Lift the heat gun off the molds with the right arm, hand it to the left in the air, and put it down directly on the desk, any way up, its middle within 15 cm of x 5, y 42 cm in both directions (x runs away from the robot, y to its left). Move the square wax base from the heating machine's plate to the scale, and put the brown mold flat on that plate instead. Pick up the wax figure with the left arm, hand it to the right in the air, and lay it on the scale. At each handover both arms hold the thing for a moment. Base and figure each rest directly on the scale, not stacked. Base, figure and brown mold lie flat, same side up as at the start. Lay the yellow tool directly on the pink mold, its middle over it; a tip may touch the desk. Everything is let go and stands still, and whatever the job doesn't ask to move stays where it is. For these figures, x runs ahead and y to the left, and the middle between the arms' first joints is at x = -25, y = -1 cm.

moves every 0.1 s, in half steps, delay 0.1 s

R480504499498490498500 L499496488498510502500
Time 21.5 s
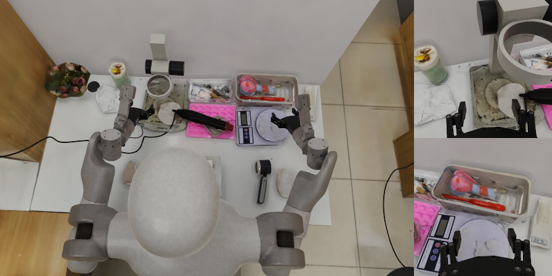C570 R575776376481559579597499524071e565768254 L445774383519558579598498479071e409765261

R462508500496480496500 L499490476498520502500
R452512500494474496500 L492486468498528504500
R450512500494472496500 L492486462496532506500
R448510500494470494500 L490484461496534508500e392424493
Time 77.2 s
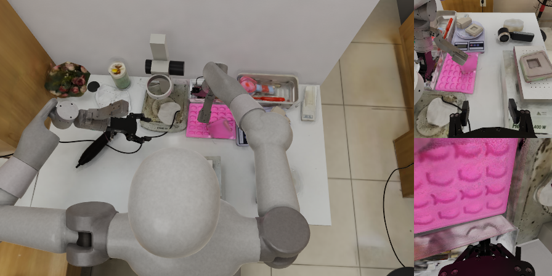C570 R496811409473595518404472503000e542717330 L456757351583555507508500400061e367714277

R498512498
R500510500
R500504510506502500500
R499502516512504499500
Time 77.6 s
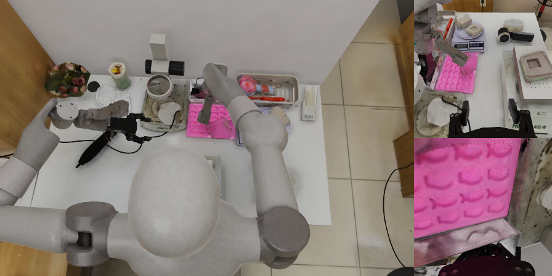C570 R496812411473594522404472503000e541718329 L456757351583555507508500400061e367714277

R505502520514504499500
R507502522514504499500
R507504522512504499500
R505504522512504499500
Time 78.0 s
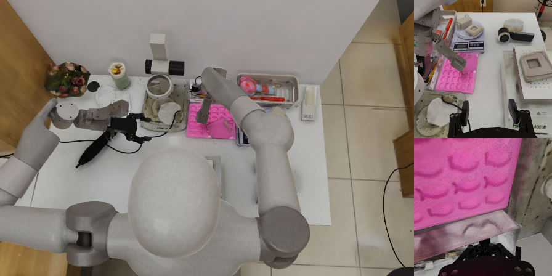C570 R496812415474592531404472503000e544717330 L456757351583555507508500400061e367714277

R503494512508502498500
R502486500e524500501
R502468492496498502500e528492501
R497462480488498505500
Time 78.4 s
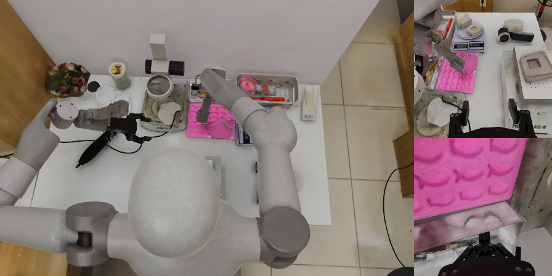C570 R496809415475592531404473502000e547716330 L456757351583555507508500400061e367714277

R499464476484496501500
R499472476484496501500
R499484488492498502500
R500492500
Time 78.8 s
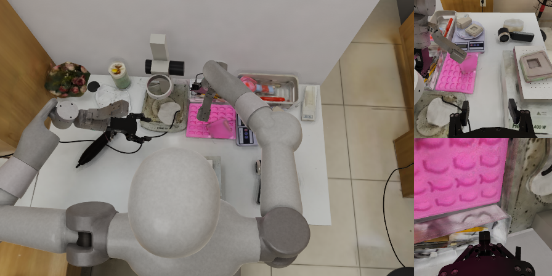C570 R496805411474594523404473502000e549714330 L456757351583555507508500400061e367714277

R500496502
R500496502
R500496502
R498498502
R500498502
hold
R496514502
R496528504
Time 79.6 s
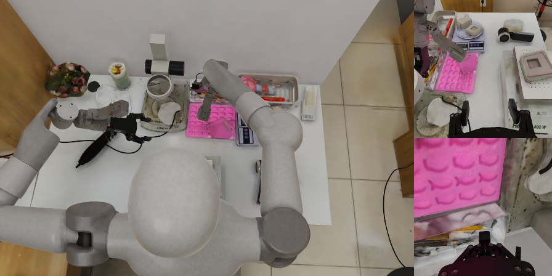C570 R496805412473593523404472503000e547715330 L456757351583555507508500400061e367714277

R496538498
R498540498
R500534498
R498528496
